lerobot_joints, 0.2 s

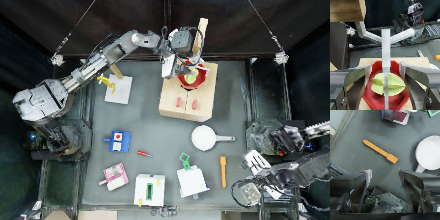R joints 30 -38 40 1 71 -1, -114 -280 212, -14 22 -97, 85 53 -1, 42. L joints 37 24 -27 -47 56 60, 251 -87 316, -15 -84 -53, -98 18 -1, 41. Camera -1 1 881, 17 2 -98, 0 -100 -2
{"right_j1.pos": 29.9, "right_j2.pos": -38.1, "right_j3.pos": 40.1, "right_j4.pos": 0.8, "right_j5.pos": 71.3, "right_j6.pos": -1.1, "right_grip.pos": 68, "left_j1.pos": 37.1, "left_j2.pos": 23.6, "left_j3.pos": -27.5, "left_j4.pos": -47.1, "left_j5.pos": 56.2, "left_j6.pos": 59.6, "left_grip.pos": 67}

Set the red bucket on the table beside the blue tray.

{"right_j1.pos": 29.9, "right_j2.pos": -38.1, "right_j3.pos": 40.1, "right_j4.pos": 0.8, "right_j5.pos": 71.3, "right_j6.pos": -1.1, "right_grip.pos": 68, "left_j1.pos": 37.1, "left_j2.pos": 22.8, "left_j3.pos": -28.2, "left_j4.pos": -47.1, "left_j5.pos": 55.7, "left_j6.pos": 59.6, "left_grip.pos": 65}
